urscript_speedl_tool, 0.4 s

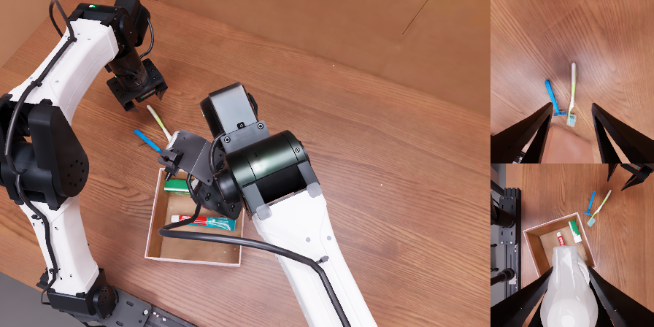R -54 523 149, -38 91 17, 38 -1 93, 41. L -226 669 384, 0 100 -1, 81 1 59, 54. Camera 760, 0 94 33, 100 0 0

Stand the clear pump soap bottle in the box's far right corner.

speedl(in_tool([-0.033, -0.007, 0.050, 0.08, -0.03, 0.03]), a=5) # right
rq_move(170) # right
speedl(in_tool([0.000, 0.000, 0.000, 0.00, 0.00, 0.00]), a=5) # left
rq_move(103) # left
